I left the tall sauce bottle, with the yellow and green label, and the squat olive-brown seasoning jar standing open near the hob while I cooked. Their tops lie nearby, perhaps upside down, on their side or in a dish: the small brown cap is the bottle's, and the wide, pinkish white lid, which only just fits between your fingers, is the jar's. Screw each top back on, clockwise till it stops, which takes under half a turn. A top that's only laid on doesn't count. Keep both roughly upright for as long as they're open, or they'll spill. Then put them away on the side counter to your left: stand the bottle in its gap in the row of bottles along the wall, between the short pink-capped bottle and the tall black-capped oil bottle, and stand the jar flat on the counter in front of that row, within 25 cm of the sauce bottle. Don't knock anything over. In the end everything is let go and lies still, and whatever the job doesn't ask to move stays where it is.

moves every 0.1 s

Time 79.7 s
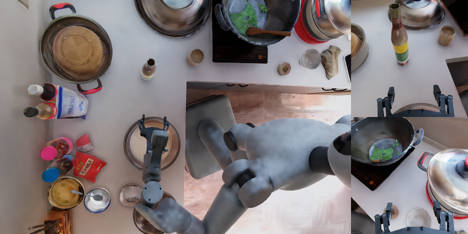C602 R715639308447558562576501565071e752648203 L518672242509557582599499489071e561658133

R497506501499499501500 L498500504501502500500
R494511501498499501500 L497501507502504500500
R487523502495498502489 L493502515505508499500
R482533504493496504489e501489494 L490502521507512498500
R476544505490495505481e503484495 L487503528509515498500e458486517
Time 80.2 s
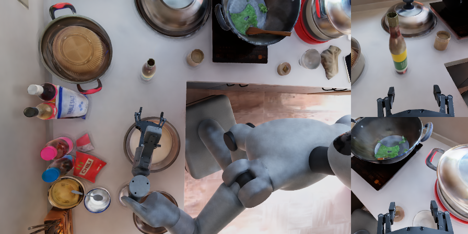C602 R709650310441559555573509568059e752647203 L515672250522549584597499475071e551657137

R475555504487495504487 L484503532510517498500e452482523
R472556502488494502480 L484509530509516497500
R473555500489494499486 L484508528511514497500
R474557495489493490490 L485512523511509496500
R477561491489493482500e513480529 L486516519511506494500e473487525
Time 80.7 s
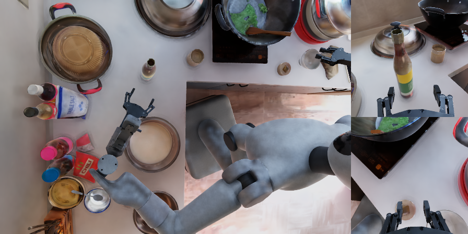C602 R697679311443573537568518571036e756643211 L508676264545528585588502452071e532652150

R479561486489492476500e513478536 L489519513512503493500e478488522
R482560482489492473500 L489523508510501493500
R483550484491492476500 L491520506508500493500
R484541486493493481500 L493515507507500495500
R490528492495495487500 L495509505506500497500
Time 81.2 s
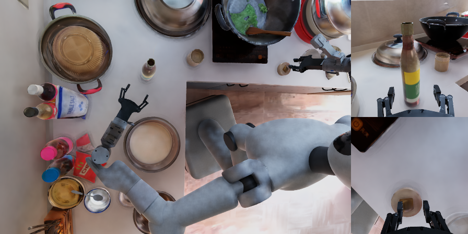C602 R689705304474595519565502576036e760635232 L504685268549508587587500450071e525652160

R494519493496496491500 L496505504504499498500
R499510497498499495500 L497501503e497499505
R500503498 Le497495503
hold
hold
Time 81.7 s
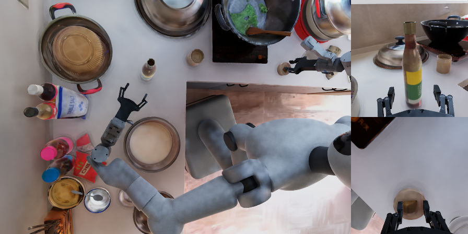C602 R688708303480597516563500578036e760632239 L503686268549505587587500451071e525654162

hold
hold
R501501499 L502500503
R501502499 L504501506
R501503498500499500500 L509501514
R501504497 L513501521
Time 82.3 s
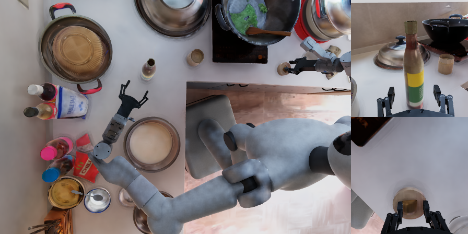C602 R689709303480597516563500578036e760631239 L505686273548506587588500452071e524654163

R501504495 L516501525
R500505495500499500500 L517502526
R500506496 L516501526
R500506496 L516501525
R500505497 L514500523
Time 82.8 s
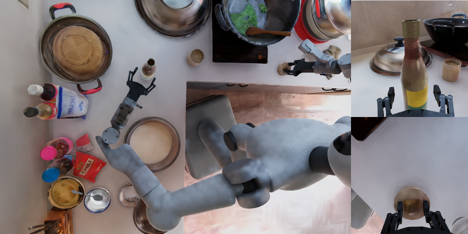C602 R689711301480597516562500579036e760631238 L512688285548506587588500452071e524658168

R500505498 L513500521
R500503499 L509500514
R500502499 L507499508
L504500504
L502500502
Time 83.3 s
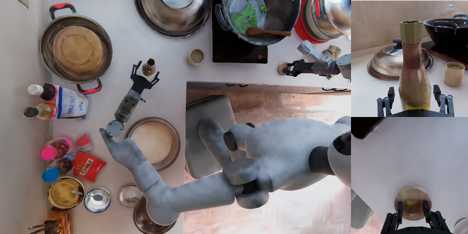C602 R689712301480597516562500579036e760631238 L515688290549505587587500451071e524661170

Le497497503
Le497497502
hold
hold
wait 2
R500501500
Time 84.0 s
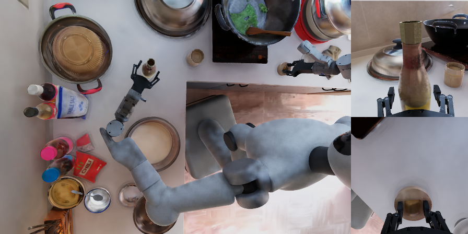C602 R689712301480597516562500579036e760631238 L515688291549505587587500451071e524660170

R500502500
R501503499
R501503500
R500503500
R500503500
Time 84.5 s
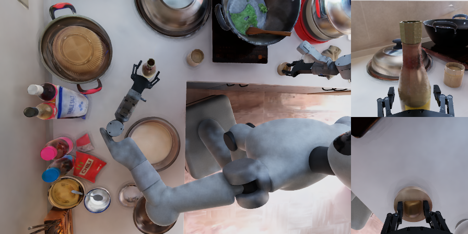C602 R689714301480597516562500579036e760631238 L515688291549505587587500451071e524660170

R500503500
R500503500
R500503500
R500503500
R500503500e500504499
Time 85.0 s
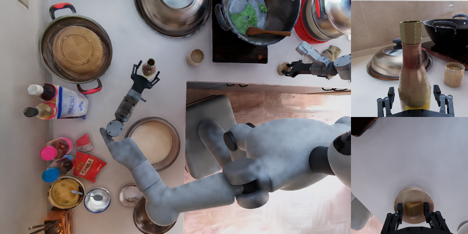C602 R689715300480597516562500579036e760631238 L515688291549505587587500451071e524660170

R500503501e500505499
R500502501
hold
R500502500 Le497495502
R500503501 Le497495502
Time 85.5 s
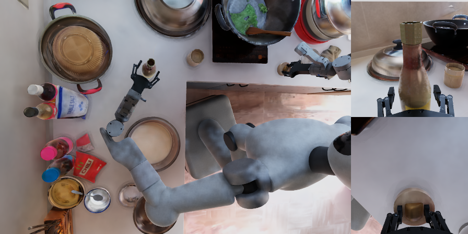C602 R689716300480597516562500579036e760632238 L515688291549505587587500451071e524659171

R500503501
hold
hold
hold
R500500500500499500464 L501500500500501499460
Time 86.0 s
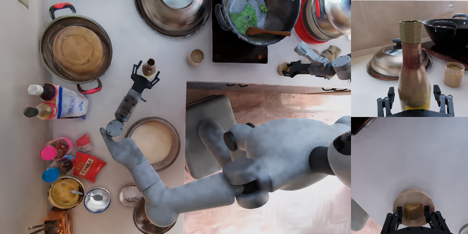C602 R689717301480597516562500579036e760632238 L515688291549505587587500451071e523659171

R500500500500500500464 L500500500501501499460
R500500500500500500469 L500500500501500500460
R500500500500500500469 L500500500500500500460
R500500500500500500469 L501500499500500500460
L501500500500500500460
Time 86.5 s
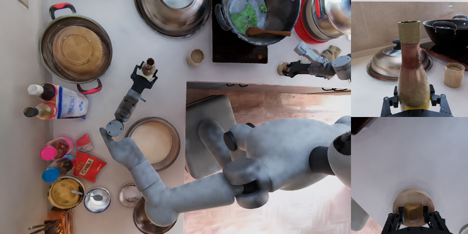C602 R689717300480597516562500579031e760632238 L515688291549505587587500451052e523659171

hold
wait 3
R500496500 L500497500
R500491500 L500493500
R497481501500500504490 L505485500500502500490
R494474501500500507490 L509478500501503500490
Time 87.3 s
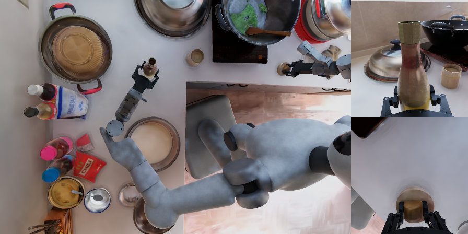C602 R688712300476596515561503579031e760633236 L517685290551505586586499449052e523657170

R489470503501501513490 L521476500501506500490
R484469503500502519490 L531479499500509499490
R479468503499502526490 L544480498500514499490
R475468504499502531490 L552481498501516499490
R476469505499503532490 L556481499501517499490
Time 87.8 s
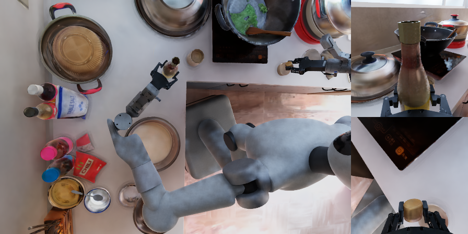C602 R676695301437576514554531578031e759637224 L538677289569506572573497431052e521654171

R475469504498503533490 L557482499501517499490
R474469503498502533490 L557481499501517498490
R474469503499502532490 L557482499501517498490
R472469500503500528490e496518496 L555486500502516499490
R469469497507499524490e495519498 L554491501502515499490
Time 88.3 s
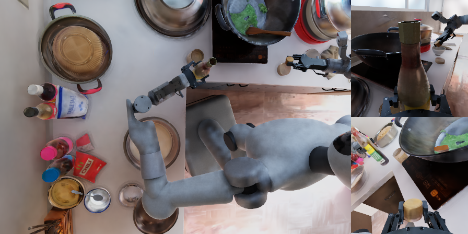C602 R661678302406530515530554579031e758643221 L568672287587505548548495413052e522661179

R462463492514497522490 L557500503502515499490
R456460486519495520490 L561506504503515499490
R453458482523495518490 L563510504503515499490
R452458481525495516490 L563511504503516499490
R452458481524494515490 L560512504503515499490
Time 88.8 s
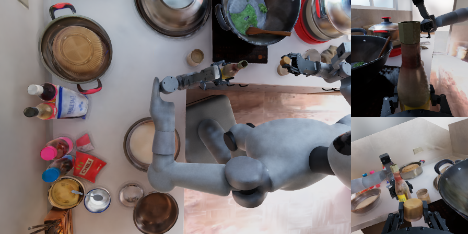C602 R638658295401492511509525596031e756651227 L599679288597505522523497403052e528673195

R453460481524494515490 L558512505503514499490
R464473485519496512490 L545512504502511499490
R474484489513497508490 L534510503502508499490e507503526
R485496495507498505490 L518510503501504500490e500496516
R493504499504499503490 L509508502
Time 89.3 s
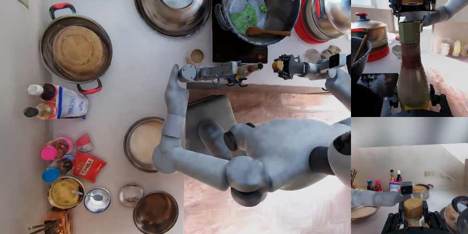C602 R624650289403475501501500600031e753658240 L617687289600506507507499400052e534678208

R498507501 L503504502
R500505501 L501502501
R500502500 Le495494504
Le495493504
hold
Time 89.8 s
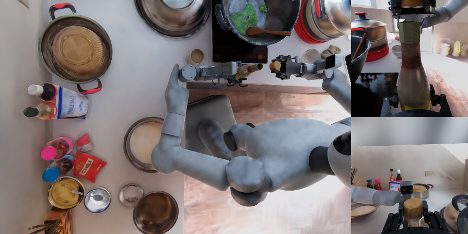C602 R624652289403475501501500600031e751660240 L617688289600505507507499400052e533677208

L499499501
L499498502
L499498502
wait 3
R496501500
R492501500
R486503501499500499490
R481504502
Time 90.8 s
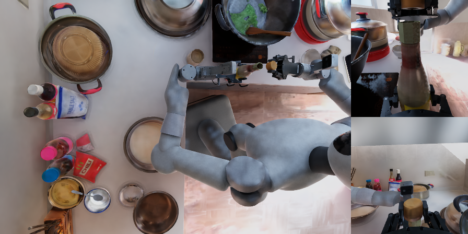C602 R620652289403475501501500600031e750663241 L617688289600505507507499400052e533677209

R481504502500500499490
R483505501
R488505501
R493504501
R497503501
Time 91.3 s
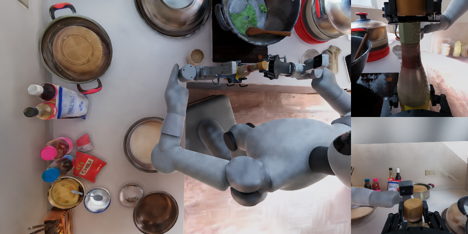C602 R613654289403476501501499600031e744670244 L617688289600505508508500400052e533677209

R499502501
hold
hold
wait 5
R500501501
R500502501
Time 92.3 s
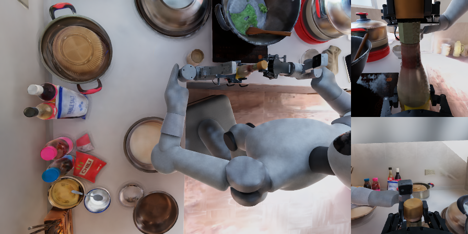C602 R613655290403476501501500600031e744671244 L617688289600505508508500400052e533677209

hold
R500501500
R500502500
R501503500500499500490
R501503500
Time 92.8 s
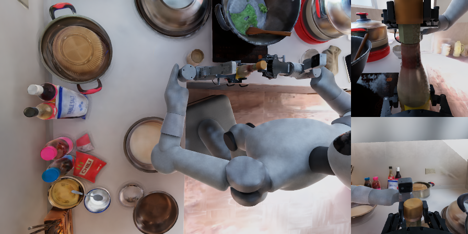C602 R613656290403477501501500600031e744671244 L617688289600505508508500400052e533677209

R500501500500498500490
R500501500
R500502500500497500490
R500503500500496500490
R500502500500496500490
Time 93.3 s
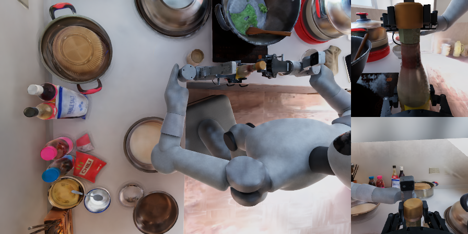C602 R613657290403477496496500600031e743671245 L617688289600505508508500400052e533677209

R500502500500497500490
R500502500500497500490
R500502500500496500490
R500502500500496501490
R500502500500495501490
